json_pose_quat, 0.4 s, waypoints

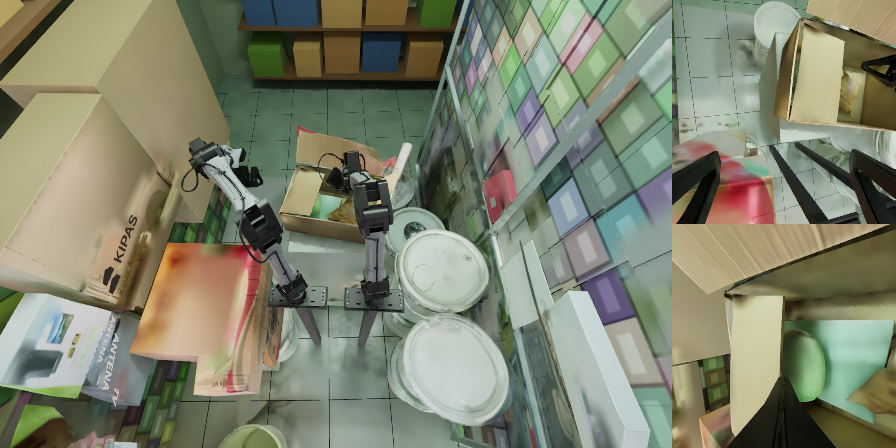R 462 47 1043, 41 59 -69, -12 -72 -69, 0. L 319 315 1219, 43 -23 -87, -3 -97 24, 98. Camera -313 -41 2060, 49 4 -87, 5 -100 -2
{"right": {"position": [0.462, 0.047, 1.043], "rotation": [0.353, -0.910, 0.133, -0.175], "gripper": 0.000}, "left": {"position": [0.319, 0.315, 1.219], "rotation": [0.123, 0.968, 0.014, 0.220], "gripper": 0.098}}

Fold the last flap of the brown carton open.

{"right": {"position": [0.463, 0.059, 1.013], "rotation": [0.369, -0.904, 0.134, -0.168]}, "left": {"rotation": [0.123, 0.967, 0.013, 0.221]}}
